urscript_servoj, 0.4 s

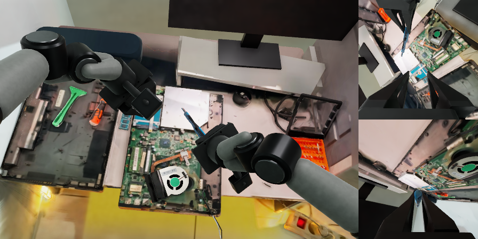R joints -20 54 -39 -131 -120 -56 -33, 439 -115 118, 57 14 -81, -50 84 -21, 16. L joints -75 16 -88 -45 13 -42 -53, 501 19 179, -11 -46 -88, -62 73 -30, 41. Camera 171 19 783, 43 -10 -89, -8 -99 7
servoj([-0.3465, 0.9437, -0.6841, -2.2883, -2.0873, -0.9838, -0.5789]) # right
rq_move(209) # right
servoj([-1.3045, 0.2793, -1.5368, -0.7819, 0.2309, -0.7364, -0.9239]) # left
rq_move(138) # left

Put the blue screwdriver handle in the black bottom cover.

servoj([-0.4760, 0.7541, -0.8715, -2.2084, -2.2720, -1.0007, -0.5505]) # right
rq_move(254) # right
servoj([-1.3031, 0.2694, -1.5298, -0.7702, 0.2084, -0.7516, -0.9200]) # left
rq_move(135) # left
